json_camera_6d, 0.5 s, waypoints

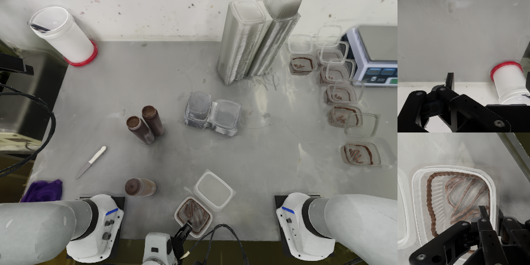R -42 343 603, 31 -5 95, -55 80 22, 11. L -446 -147 394, -1 -12 99, -100 1 -1, 87. Camera 717, 0 -35 -94
{"right": {"position": [-0.042, 0.343, 0.603], "rotation": [0.774, 0.593, -0.223, -0.552, 0.804, 0.221], "gripper": 0.011}, "left": {"position": [-0.446, -0.147, 0.394], "rotation": [0.011, 0.993, 0.119, -1.000, 0.012, -0.008], "gripper": 0.087}}

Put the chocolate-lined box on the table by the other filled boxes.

{"right": {"position": [-0.039, 0.328, 0.571], "rotation": [0.773, 0.593, -0.227, -0.562, 0.805, 0.189], "gripper": 0.012}, "left": {"position": [-0.446, -0.147, 0.394], "rotation": [0.011, 0.993, 0.119, -1.000, 0.012, -0.008], "gripper": 0.088}}
